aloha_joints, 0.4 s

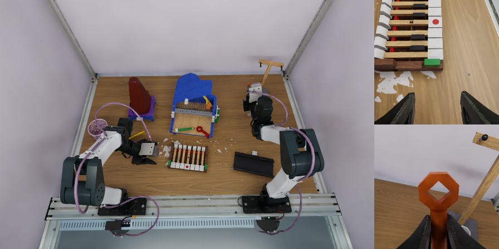R joints 5 98 42 45 5 -13, 480 -280 174, 98 -1 -19, 4 -97 24, 13. L joints -5 81 44 -56 45 94, 189 169 87, -10 -70 -71, -99 14 1, 43. Camera -146 26 968, 50 0 -87, -1 -100 -1
[-0.086, 1.422, 0.764, -0.973, 0.781, 1.639, 0.48, 0.084, 1.706, 0.735, 0.782, 0.088, -0.226, 0.15]

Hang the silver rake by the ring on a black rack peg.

[-0.086, 1.422, 0.764, -0.973, 0.781, 1.639, 0.49, 0.102, 1.801, 0.867, 0.891, 0.278, -0.079, 0.00]
